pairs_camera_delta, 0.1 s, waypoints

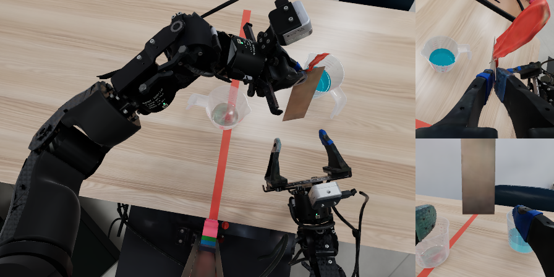R 171 -2 589, -17 -99 -1, 99 -17 3, 77. L 148 -97 501, 86 11 51, 17 87 -47, 1. Camera 758, -1 -17 -99

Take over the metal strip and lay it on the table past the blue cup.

R: position x=-2 y=-17 z=+1 rotation rx=-0.2 ry=+0.0 rz=+0.0 grip=-6 | L: position x=+0 y=+0 z=+0 rotation rx=+0.0 ry=-0.2 rz=+0.2 grip=-1
